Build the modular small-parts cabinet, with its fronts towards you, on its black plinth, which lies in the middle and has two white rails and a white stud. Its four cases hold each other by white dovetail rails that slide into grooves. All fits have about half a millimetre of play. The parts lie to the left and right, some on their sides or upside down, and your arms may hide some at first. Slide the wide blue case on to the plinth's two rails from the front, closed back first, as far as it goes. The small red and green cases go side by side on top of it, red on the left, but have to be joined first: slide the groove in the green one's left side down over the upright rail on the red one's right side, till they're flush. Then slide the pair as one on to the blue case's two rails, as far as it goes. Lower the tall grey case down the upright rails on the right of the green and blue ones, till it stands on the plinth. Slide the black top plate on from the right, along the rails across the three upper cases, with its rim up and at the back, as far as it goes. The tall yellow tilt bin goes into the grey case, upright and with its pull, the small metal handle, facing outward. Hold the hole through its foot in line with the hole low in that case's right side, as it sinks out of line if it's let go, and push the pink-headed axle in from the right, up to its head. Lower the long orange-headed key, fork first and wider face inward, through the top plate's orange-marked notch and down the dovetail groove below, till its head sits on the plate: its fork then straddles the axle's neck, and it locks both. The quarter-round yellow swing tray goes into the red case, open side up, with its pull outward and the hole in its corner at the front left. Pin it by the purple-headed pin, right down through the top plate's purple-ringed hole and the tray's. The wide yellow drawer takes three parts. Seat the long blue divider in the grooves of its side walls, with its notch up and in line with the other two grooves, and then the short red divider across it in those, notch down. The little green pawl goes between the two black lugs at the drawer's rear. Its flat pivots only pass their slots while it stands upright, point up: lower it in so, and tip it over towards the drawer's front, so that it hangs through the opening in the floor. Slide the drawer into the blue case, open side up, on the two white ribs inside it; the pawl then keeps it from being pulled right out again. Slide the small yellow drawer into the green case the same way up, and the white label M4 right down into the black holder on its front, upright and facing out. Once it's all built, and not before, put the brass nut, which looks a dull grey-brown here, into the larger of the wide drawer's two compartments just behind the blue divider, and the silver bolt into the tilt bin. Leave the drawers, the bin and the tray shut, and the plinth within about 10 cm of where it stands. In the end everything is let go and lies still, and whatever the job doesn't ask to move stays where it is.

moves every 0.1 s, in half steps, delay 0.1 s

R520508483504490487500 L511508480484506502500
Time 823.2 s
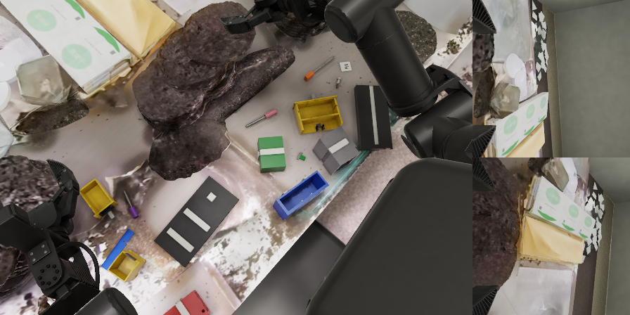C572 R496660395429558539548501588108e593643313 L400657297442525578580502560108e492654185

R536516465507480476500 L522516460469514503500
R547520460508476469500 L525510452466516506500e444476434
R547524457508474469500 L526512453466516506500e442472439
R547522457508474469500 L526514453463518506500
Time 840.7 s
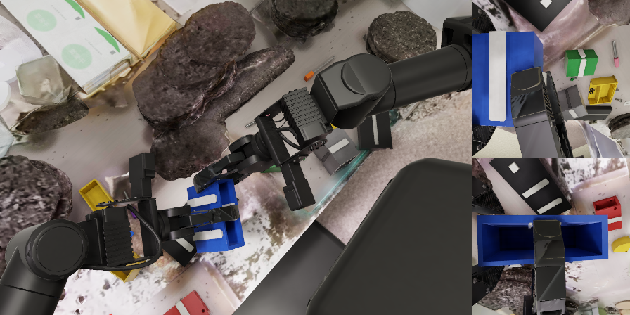C572 R485673292434571474434429475061e611621330 L497681280567570525572431500088e435606196

R501504501
R501504501
R507496504
R513490507
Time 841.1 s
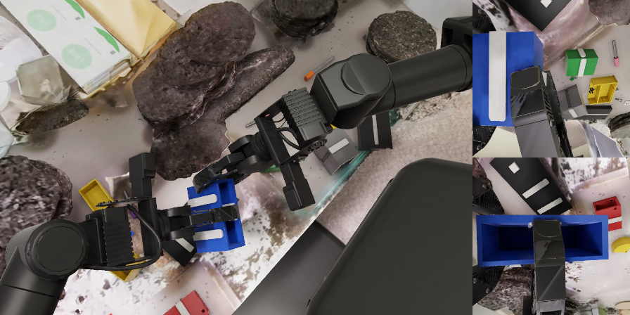C572 R485673292434571474434429475061e612619330 L497680280567570525572431500088e435606196

R529472514
R544460518
R550452523
R551452522
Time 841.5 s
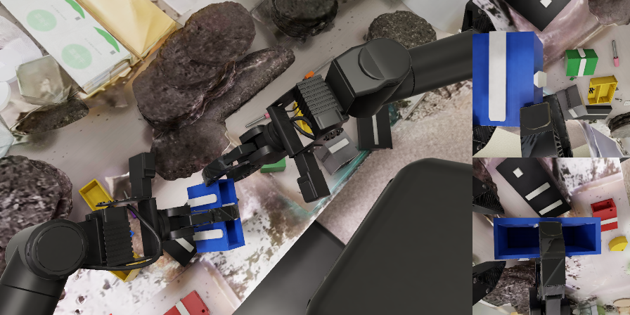C572 R492665295434571474434429475061e618611332 L497680281567570525572431500088e435606196

R531474514
R513496507
R503504500
hold
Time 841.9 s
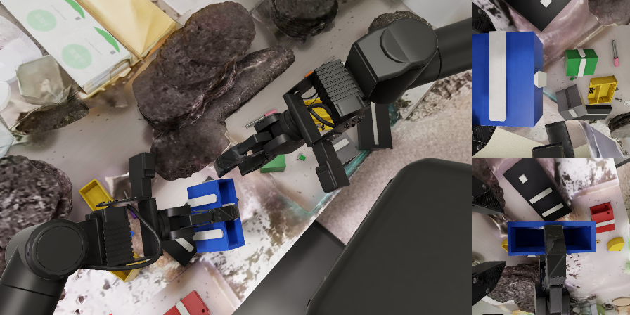C572 R496661297435571474434430475061e622604333 L497680281567570525572431500088e435606196

hold
R503502500499500499524 L497524492502508513490
R503500500497500500524 L493548485503518525490
R501500501497502500540 L497556477503522528490
R503502503499502499529 L498554479505522527490
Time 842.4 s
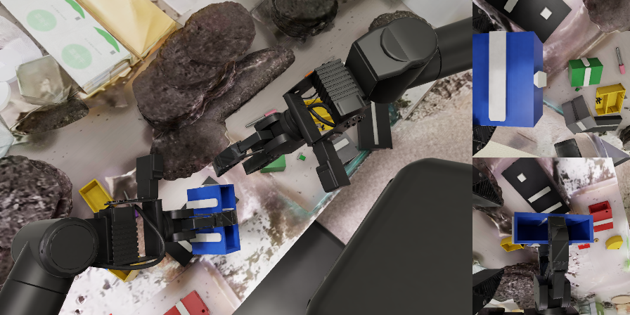C572 R496661296434570473434429476088e622603333 L494688278558579520582443492088e436607198

R509494503484506499519 L497556477503524525490
R516488504470508502507 L498556476502524527490
R520496511467510499500 L498556476502524527490
R521502510467510496500 L500556477500524525490
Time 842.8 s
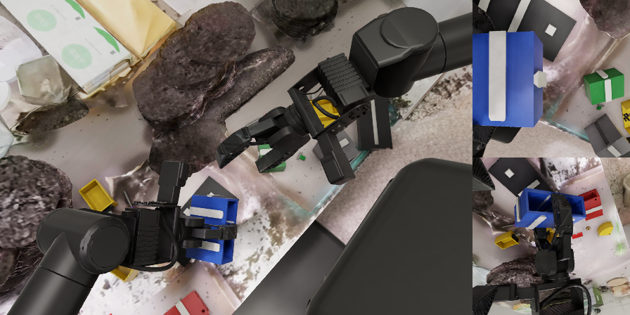C572 R498658296432564464434425492108e624599333 L492700275543589514589461476088e437609202

R518516507467510499500 L498558476500524525490
R520532508467510499500 L498558476500526525490e517528522
R520560505474508495500 L498552476498522523490e517526522
R514576503482506496500 L504542482497518517490
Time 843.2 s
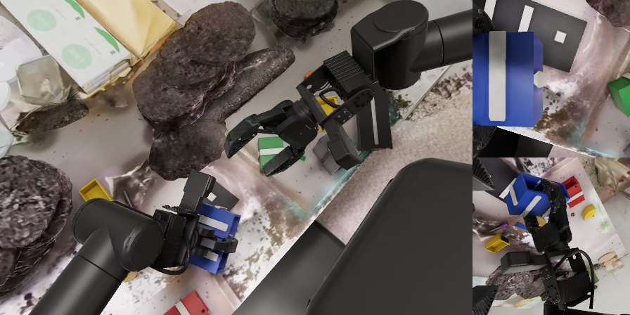C572 R501663298430555455434426513108e626600332 L491711270527596508589478461088e439612207

R510574498483504497500 L500538486497516517490
R510576498489502497500 L494540483497516517490
R506576500494502497500 L497540483497518517490
R506576497494502497500 L495540482496518516490
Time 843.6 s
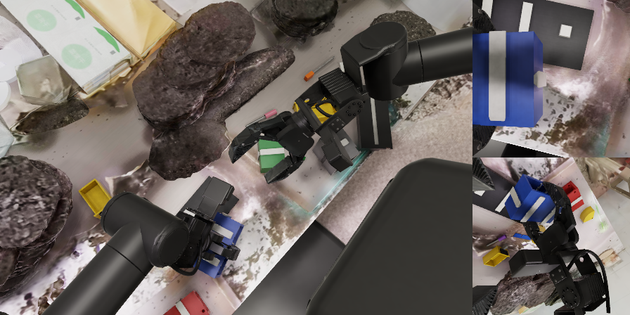C572 R502678298429552453434428519108e624609329 L489719268516599504586488451088e442616213

R506574497494500497500 L498540484496518516490
R506578497494500497500 L494542483496518518490
R503574500 L497542483496516518490
R503574500496502499500 L498544484497512511490
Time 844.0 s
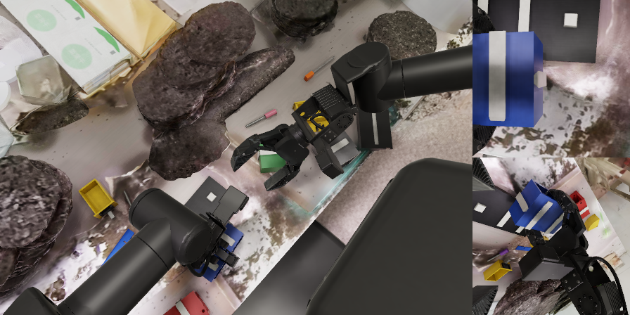C572 R502692297430551451433429521108e620619326 L488727265503600501581498441088e446618218

R503572500494502500500 L500544492497508506490e514508520
R503568500496502499500 L498540490499504504490e512506517
R503544500 L499526496
R501536499497500497500 L496512496
